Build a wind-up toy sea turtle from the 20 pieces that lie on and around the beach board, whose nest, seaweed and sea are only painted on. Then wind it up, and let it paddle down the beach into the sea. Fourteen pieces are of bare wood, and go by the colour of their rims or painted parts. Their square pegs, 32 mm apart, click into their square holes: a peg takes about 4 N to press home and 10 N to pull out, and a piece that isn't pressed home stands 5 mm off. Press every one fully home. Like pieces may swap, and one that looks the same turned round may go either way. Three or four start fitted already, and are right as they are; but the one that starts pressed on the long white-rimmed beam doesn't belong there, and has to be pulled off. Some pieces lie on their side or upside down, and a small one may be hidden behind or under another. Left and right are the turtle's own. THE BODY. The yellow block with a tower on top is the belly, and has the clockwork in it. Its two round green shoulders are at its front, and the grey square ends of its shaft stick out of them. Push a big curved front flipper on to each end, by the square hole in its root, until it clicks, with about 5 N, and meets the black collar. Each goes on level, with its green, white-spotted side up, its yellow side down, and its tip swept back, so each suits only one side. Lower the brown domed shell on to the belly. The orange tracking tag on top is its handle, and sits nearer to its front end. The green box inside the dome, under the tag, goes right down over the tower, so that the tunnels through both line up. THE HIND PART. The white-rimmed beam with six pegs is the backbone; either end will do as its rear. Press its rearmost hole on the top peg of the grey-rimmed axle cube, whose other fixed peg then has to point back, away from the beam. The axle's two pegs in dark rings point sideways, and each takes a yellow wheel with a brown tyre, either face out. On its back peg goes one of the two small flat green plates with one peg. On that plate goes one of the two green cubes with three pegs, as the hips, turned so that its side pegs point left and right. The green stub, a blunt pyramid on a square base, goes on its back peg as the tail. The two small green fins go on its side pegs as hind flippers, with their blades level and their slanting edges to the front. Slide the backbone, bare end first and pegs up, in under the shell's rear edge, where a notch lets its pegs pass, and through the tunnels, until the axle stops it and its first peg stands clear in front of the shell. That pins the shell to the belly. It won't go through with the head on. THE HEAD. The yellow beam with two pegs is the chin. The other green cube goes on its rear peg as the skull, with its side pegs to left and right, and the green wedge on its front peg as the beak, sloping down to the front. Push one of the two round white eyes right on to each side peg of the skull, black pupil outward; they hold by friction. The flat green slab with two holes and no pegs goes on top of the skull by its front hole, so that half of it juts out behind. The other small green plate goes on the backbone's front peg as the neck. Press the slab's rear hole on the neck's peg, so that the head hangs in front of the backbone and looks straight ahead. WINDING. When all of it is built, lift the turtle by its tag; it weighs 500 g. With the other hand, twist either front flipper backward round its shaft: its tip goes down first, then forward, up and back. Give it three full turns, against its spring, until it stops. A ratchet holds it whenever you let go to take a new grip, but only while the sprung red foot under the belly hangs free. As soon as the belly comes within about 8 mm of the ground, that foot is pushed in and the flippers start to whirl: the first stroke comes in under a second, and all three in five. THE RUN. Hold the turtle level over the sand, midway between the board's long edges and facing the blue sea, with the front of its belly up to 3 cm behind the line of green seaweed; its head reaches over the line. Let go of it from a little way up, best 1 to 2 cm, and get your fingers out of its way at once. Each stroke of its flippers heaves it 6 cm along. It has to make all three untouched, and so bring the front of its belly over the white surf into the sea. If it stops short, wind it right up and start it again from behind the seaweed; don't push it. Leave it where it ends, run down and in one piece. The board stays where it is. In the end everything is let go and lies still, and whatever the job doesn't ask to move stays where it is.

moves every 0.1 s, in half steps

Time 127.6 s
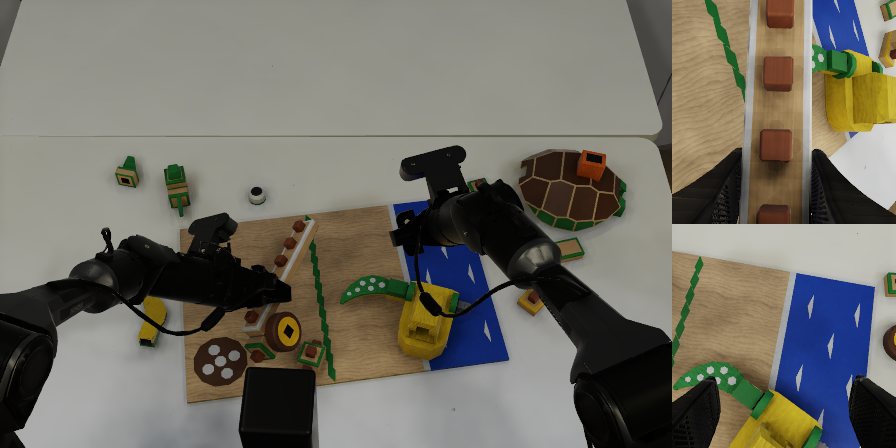C555 R534724409484583553595498532065 L483741392569568524573436475031

R541534544485496489500
R549538553483494487500
R536530536487496491500
R538532532486494493500
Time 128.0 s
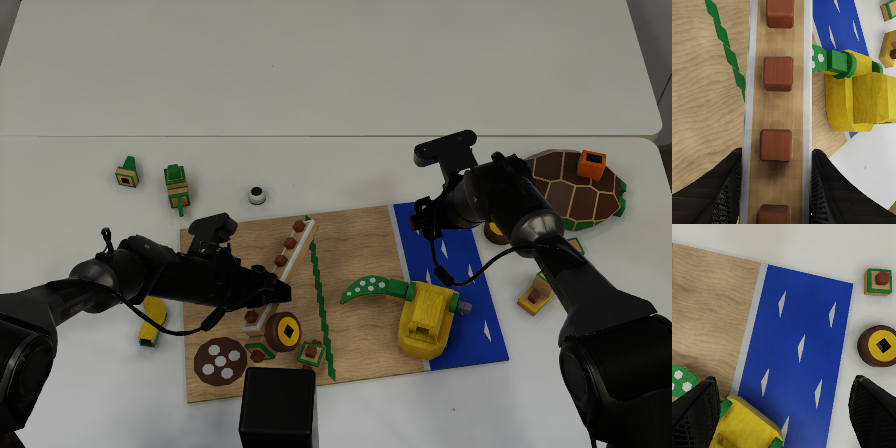C555 R541728417489588547594494534065 L483741392569568524573436475031

R544536536484494495500
R554544543482492493500
R538534528486494495500
R539536524488492497500
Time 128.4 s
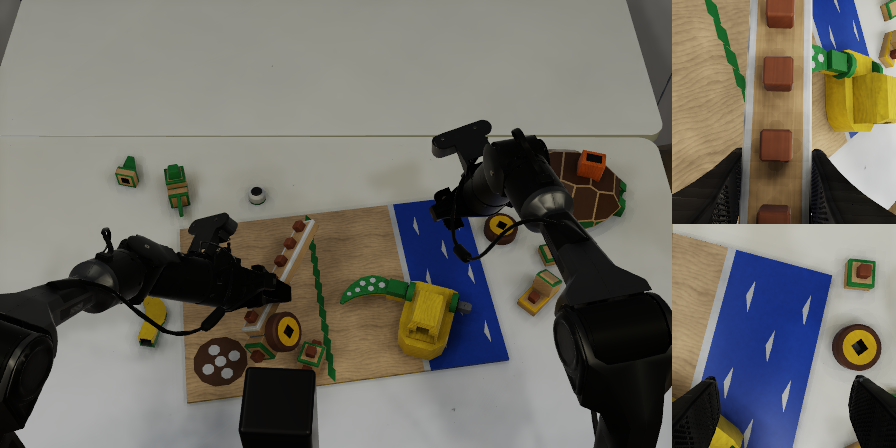C555 R549734423491591539592493537065 L483741392569568524573436475031

R546538527486490497500
R558546535484490497500
R541536522486494499500
R541538518486492501500
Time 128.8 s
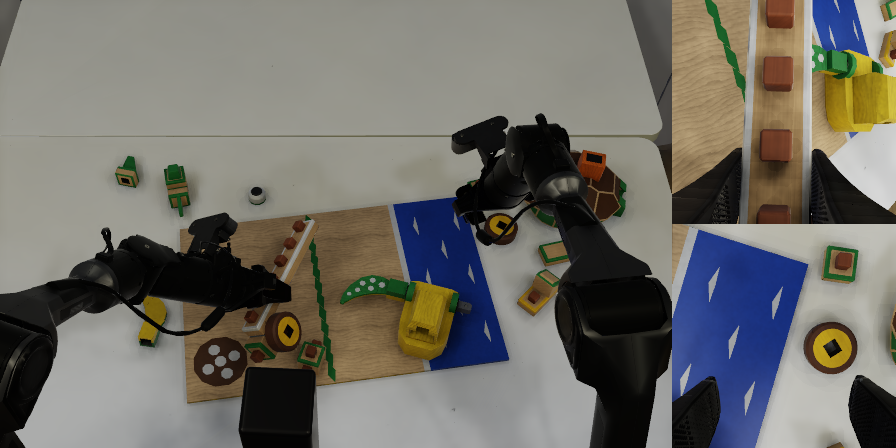C555 R557739428491594532591494542065 L483741392569568524573436475031

R545540518486490503500
R551544521486488503500
R541536514488492503500
R529536510490492503500
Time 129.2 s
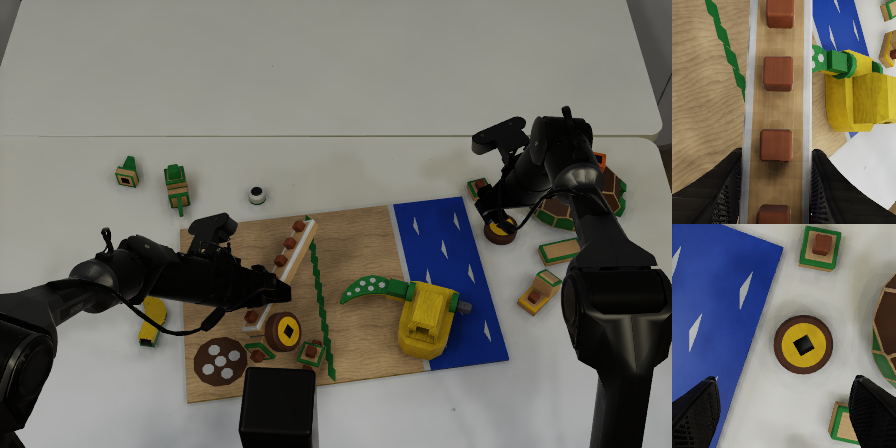C555 R565745431489596526589497546065 L483741392569568524573436475031

R519534509492494502500
R514534507494494502500
R514530505494496504500
R510526505496496504500
